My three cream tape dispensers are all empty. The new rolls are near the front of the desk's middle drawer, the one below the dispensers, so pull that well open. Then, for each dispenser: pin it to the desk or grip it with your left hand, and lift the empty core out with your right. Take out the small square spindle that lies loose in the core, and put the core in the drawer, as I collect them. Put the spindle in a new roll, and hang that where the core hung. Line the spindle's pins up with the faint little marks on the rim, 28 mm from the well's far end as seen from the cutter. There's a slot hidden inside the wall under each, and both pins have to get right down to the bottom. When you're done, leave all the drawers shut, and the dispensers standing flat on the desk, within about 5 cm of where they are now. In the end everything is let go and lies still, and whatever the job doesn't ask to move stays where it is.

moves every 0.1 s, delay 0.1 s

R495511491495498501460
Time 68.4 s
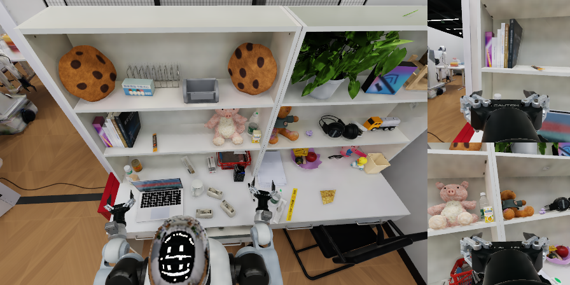C549 R574739396518491598598512483101e568764233 L382742373473509596596497527102e401751212

R490523482490496503460
R489524480489496502460
R489523480489496502460
R487524478488495503460
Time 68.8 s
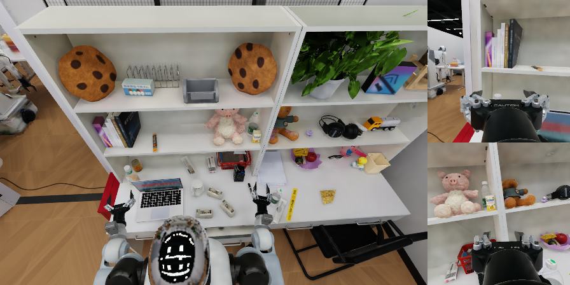C549 R571748390513504599598513486055e568758226 L382742373473509596596497527102e401751212

R488522479489495502463
R489522480489495502478
R488526479488495503490
R489523480489496502500
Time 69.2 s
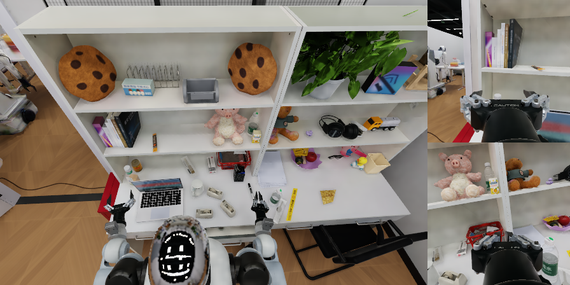C549 R567758381506521598598515491013e569750218 L382742373473509596596497527102e401751212

R489523480489496502500
R488524479489495503500
R489523480490495502500
R489524479489495502500e513477491
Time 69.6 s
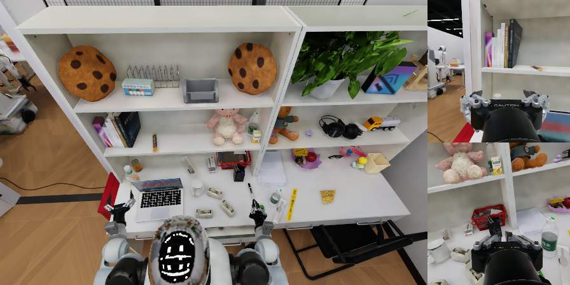C549 R562769373499537593598518495012e570742213 L382742373473509596596497527102e401751212

R488526478488495503500e517476494
R489524480489496502500
R489524480489496502500
R488525479488495502500e521478500
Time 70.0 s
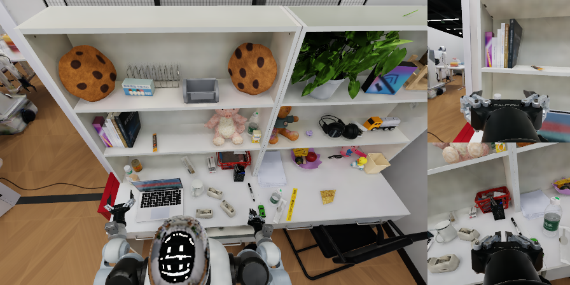C549 R558779364492551586598520497012e575734210 L382742373473509596596497527102e401751212

R489523480489495502500e527475503
R489524479489495502500
R489527477488495503500
R490526480488496502500e528479511
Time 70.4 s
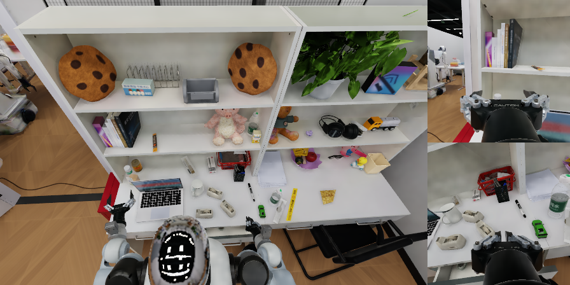C549 R553789356484564575597524501012e583727212 L382742373473509596596497527102e401751212

R491526480488496502500e535476516
R487528477488494503500
R490527478489495502500
R489526478488495502500e528484521
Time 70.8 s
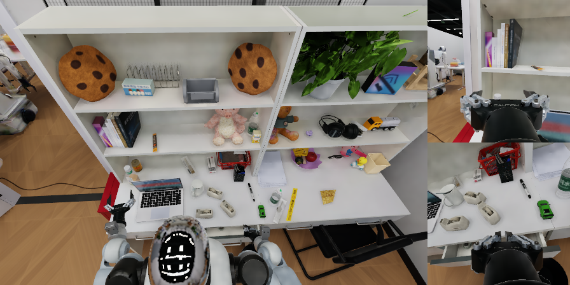C549 R549799348477574563596527503012e593720217 L382742373473509596596497527102e401751212

R488527478488495503500e535482528
R490526479489495502500
R490528478488496502500
R489527479488495503500e527490532
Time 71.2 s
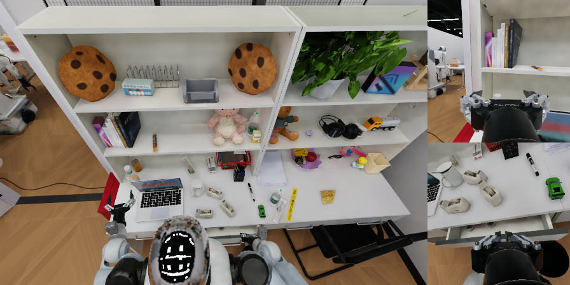C549 R544809339471583548595531504012e603715226 L382742373473509596596497527102e401751212

R490524482490495503500e531485537
R496516487493497500500
R496513488494498501500
R494512490495498502500e518487529
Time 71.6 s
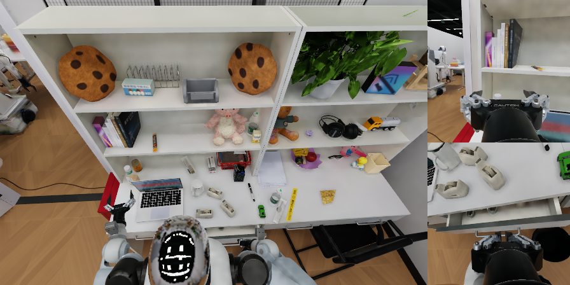C549 R541817332467587536594534504012e611712237 L382742373473509596596497527102e401751212

R496513490495498501500e522483536
R497512489495497500500
R497510491496498500500
R498507495497499500500e510492522
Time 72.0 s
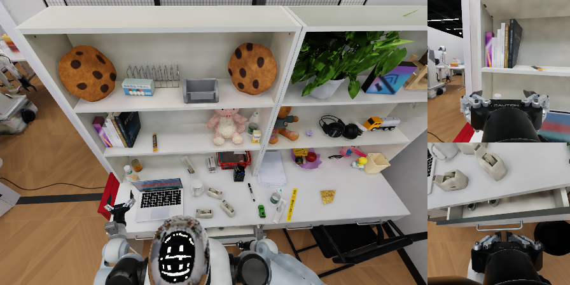C549 R539821329464589529593536505012e616708247 L382742373473509596596497527102e401751212

R498506495497499501500e511489525
R499507494497498500500
R499508493497499500500
R499505496
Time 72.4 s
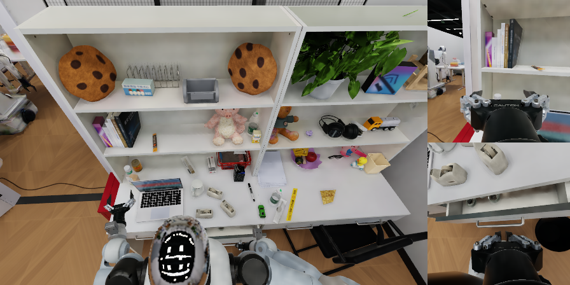C549 R538824327463590525593537505012e619706254 L382742373473509596596497527102e401751212

R500503499e504495511
Re504495510
R501501499
R501501499
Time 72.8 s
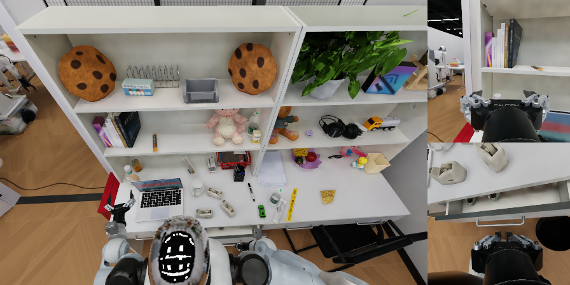C549 R538824326463590525593537505012e620705258 L382742373473509596596497527102e401751212

hold
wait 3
R505512508499499500500 L511506502499505501460
R511523516 L523511505498510502460
R516529522500498499500 L527515506497511502460
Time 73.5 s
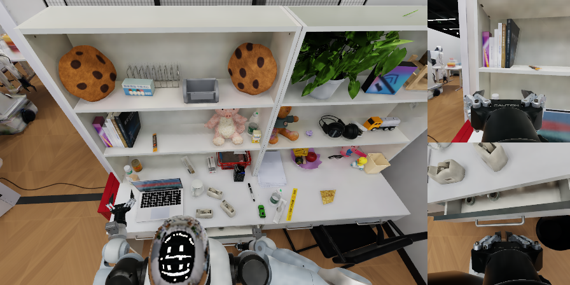C549 R539827328463590523593537505012e621706261 L385743374478509597597498523083e400750212

R511521515 L518511504497508501460
R503519512 L521513504497509501460
R495522510 L528516505497512502460
R494522510 L528516506497512502466
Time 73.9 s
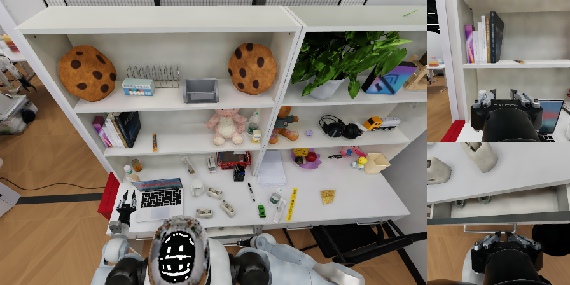C549 R542837334463590522593536506012e620714265 L394747377491513599600500509027e395747213

R495517508e494522501 L528516506496512502479
R495513506e497514506 L531517506496514503494
R495511504 L529515506497513502500
R497506497 L528516506497512502500
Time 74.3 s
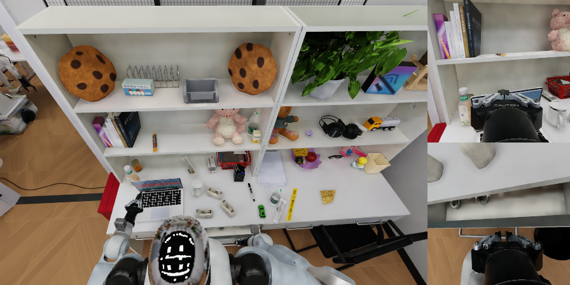C549 R540843336463590523593537506012e618723264 L407754379509518598599503490000e386745216

R499503490 L531516507497513502500
R499501486e505488505 L528515507497512502500
R499501473e507480505 L528515507497512502500
R499501462 L531516507497514502500
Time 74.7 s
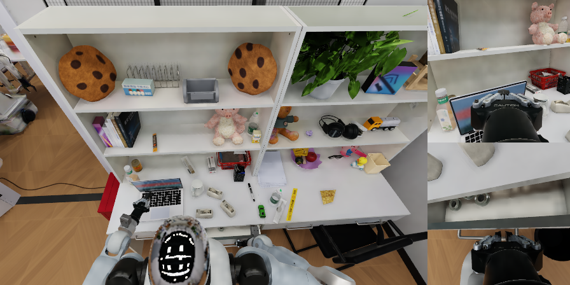C549 R540844335463590525593537506012e618722264 L418760382526522594596505472000e378744224

R498503458 L528516506497513502500
R498503456 L527516506497512503500
R498502457 L531517506496513503500
R498501459 L529515506497512502500
